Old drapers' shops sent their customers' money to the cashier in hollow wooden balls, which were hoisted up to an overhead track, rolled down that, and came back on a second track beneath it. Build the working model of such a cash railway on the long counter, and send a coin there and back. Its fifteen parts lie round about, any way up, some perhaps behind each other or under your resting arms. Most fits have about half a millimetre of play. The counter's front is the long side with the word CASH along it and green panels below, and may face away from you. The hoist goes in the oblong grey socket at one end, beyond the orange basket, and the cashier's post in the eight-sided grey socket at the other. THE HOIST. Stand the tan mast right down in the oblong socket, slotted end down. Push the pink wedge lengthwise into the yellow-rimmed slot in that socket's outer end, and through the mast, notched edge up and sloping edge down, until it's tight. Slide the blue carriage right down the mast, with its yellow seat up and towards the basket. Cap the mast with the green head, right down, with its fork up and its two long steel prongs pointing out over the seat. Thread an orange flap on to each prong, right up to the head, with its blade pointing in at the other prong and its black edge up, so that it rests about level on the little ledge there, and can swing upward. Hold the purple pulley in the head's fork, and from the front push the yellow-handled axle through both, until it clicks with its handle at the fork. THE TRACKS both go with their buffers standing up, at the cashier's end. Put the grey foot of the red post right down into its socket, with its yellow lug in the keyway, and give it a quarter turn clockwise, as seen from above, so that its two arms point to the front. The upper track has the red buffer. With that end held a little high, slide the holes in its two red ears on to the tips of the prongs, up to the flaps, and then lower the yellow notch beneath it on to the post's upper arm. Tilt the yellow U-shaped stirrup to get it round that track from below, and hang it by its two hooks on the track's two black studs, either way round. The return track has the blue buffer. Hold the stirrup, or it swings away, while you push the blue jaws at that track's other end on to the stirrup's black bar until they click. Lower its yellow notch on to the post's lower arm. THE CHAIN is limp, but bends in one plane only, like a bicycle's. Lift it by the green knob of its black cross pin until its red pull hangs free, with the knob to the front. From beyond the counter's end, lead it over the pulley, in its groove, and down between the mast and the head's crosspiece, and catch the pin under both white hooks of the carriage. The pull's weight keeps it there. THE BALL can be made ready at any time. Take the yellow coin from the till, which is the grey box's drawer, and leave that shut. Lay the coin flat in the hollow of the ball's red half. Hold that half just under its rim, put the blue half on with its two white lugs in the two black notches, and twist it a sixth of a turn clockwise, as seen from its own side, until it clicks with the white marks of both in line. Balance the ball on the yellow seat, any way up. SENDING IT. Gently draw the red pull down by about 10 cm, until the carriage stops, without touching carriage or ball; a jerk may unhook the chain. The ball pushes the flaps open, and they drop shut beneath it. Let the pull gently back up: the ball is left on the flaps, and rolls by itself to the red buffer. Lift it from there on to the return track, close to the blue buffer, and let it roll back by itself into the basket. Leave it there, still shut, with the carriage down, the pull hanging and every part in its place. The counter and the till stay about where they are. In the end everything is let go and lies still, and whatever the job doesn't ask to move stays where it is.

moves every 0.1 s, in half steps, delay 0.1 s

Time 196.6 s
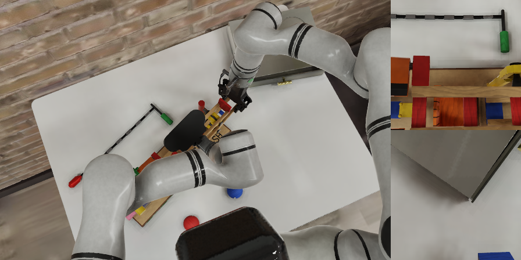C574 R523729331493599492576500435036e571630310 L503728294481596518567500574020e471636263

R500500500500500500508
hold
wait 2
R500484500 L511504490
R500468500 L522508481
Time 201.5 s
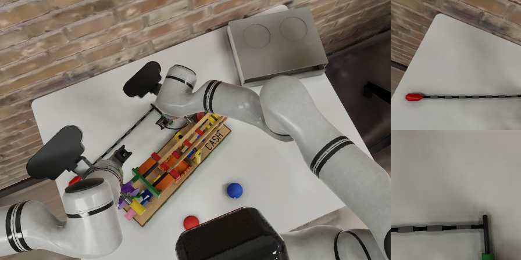C574 R483745325488599512569499573032e537642295 L458690286486591539570482569020e419617243

R495504497500500500469
R497500498500500500469
R497498498500500500480
R498500499500500500488
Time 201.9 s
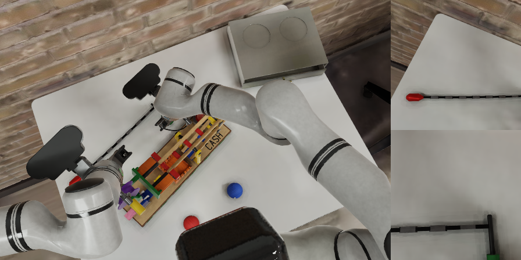C574 R482746324488599512569499573013e536643294 L458690286486591539570482569020e419617243

R498500499499500502488
R500500500499500502488
hold
hold
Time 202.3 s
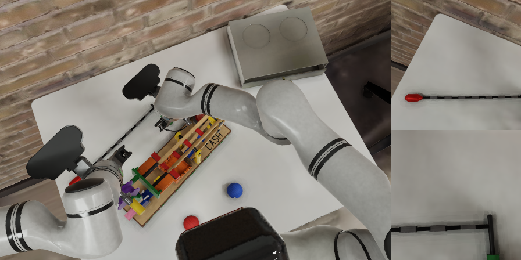C574 R482746324488599512569500573013e536643294 L458690286486591539570482569020e419617243

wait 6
L481506500
L463510498503502499500
L429518496508500498500
L408524496511500498500
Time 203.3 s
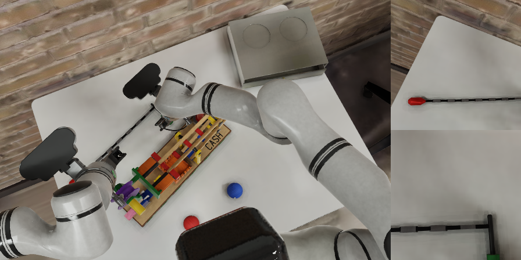C574 R482746324488599512569500573013e536643294 L454692286487590541572480566020e415618236

L387528495511496498500
L384530495511498498500
L382530492513496499500e477516357
L385530491513496499500e491514371
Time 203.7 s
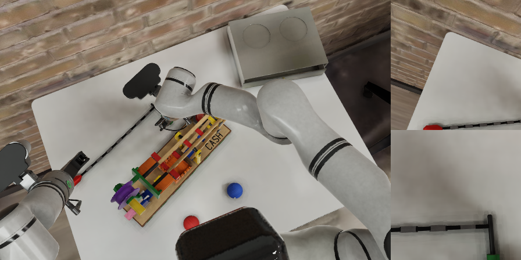C574 R482746324488599512569500573013e536643294 L434697287490587549573473563020e405620211

L387534488509498496500
L386532489509498496500
L417524490508496495500
L444518491505496496500e507506467
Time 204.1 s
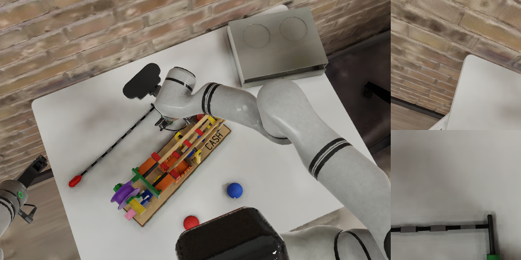C574 R482746324488599512569500573013e536643294 L412703286491582556574468560020e405621191

L476510497e503508483
L494506498
L504500500
hold
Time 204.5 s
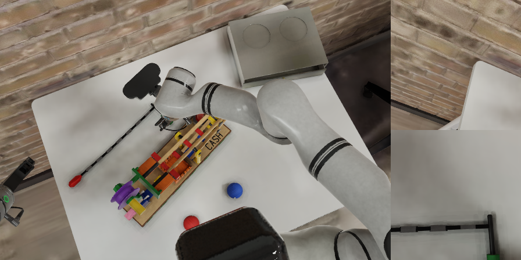C574 R482746324488599512569500573013e536643295 L406705285491582557573467560020e405622188

hold
R496468495494500506490
R492438490489500510490
R494424498488502511490
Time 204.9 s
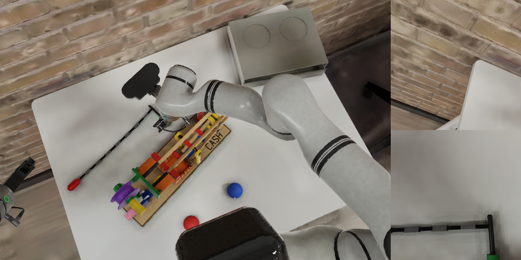C574 R481742322485598508568504573013e539641297 L407705285491582557573466560020e405622188

R495426497488502511490
R484432485487502513490
R476436478487502513490
R473438471484502514490
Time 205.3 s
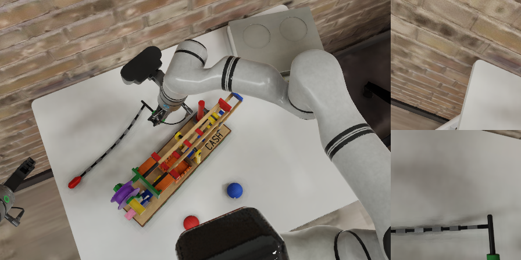C574 R477727319475597499567517572013e546635303 L407705285491582557573466560020e405622188

R472438470484502514490
R470440469487500513490
R468442465485500512490
R467444462484500514490
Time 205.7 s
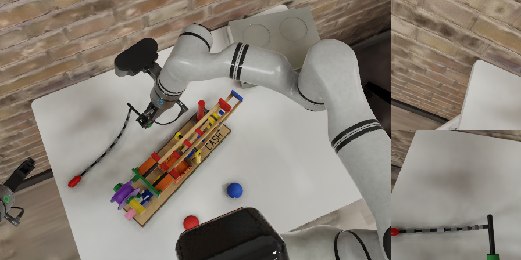C574 R470714312466593489565532569013e549631305 L407705285491582557572466560020e405622188

R464446460486500515490
R465448459487500513490
R464450460485500512490
R462448459485500512490
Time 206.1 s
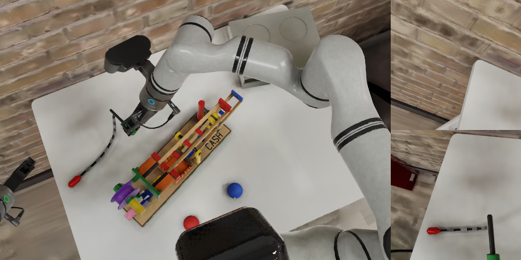C574 R463703304456588480561546565013e549630306 L407705285491582557572466560020e405622188

R463448458485500512490
R462448455485500512490e493506496
R463448458487500513490e492508495
R464452456487498513490
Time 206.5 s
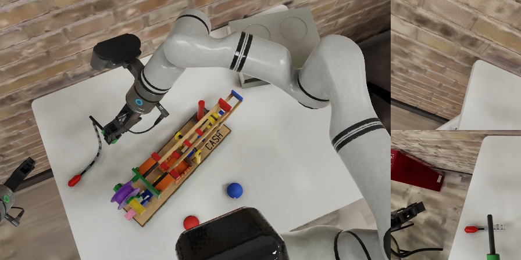C574 R454692296448580471557558559013e548629306 L407705285491582557572466560020e405622188

R463452458485498512490
R461448457484500514490
R461446454484500514490
R461446457484500514490
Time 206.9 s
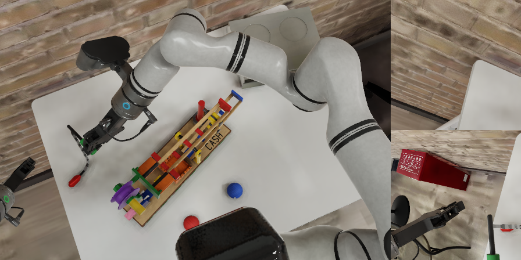C574 R447681288441572463550569552013e546630305 L407705285491582557572466560020e405622188

R461446457484498514490
R463446458484498514490
R464446456486500515490
R472450447482500517490
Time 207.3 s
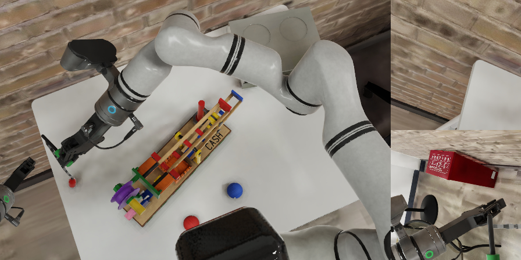C574 R438668279433559455542580544013e545632304 L407705285491582557572466560020e405622188

R480456438478498519490
R489464436478500519490
R492464434479500518490
R497480460486500510490
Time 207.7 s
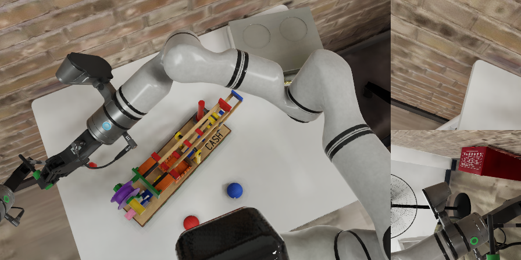C574 R435660267427544448531589533013e546637303 L407705285491582557572466560020e405622188

R505488458495500504490e505526492
R510486443496500502490e506522494
R507490452
R519500462
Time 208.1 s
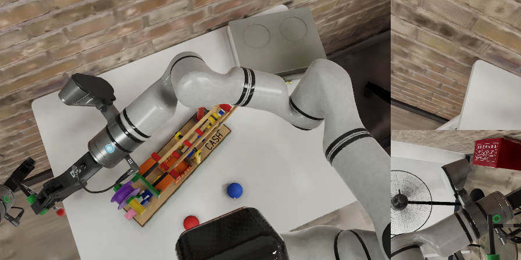C574 R436657257426539446527592529013e548642302 L407705285491582557572466560020e405622188

R532498449501500498490
R526500462
R532502480
R551504476502500501490
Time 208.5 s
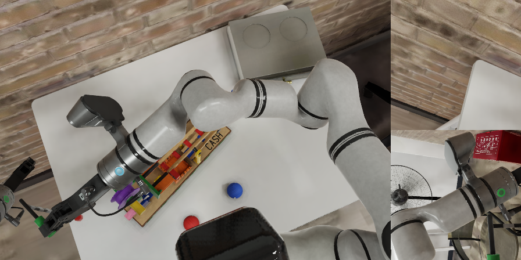C574 R442656249426539446527592529013e552643302 L407705285491582557572466560020e405622188

R539504480e527518498
R536502495e527518498
R544500490
R546504491
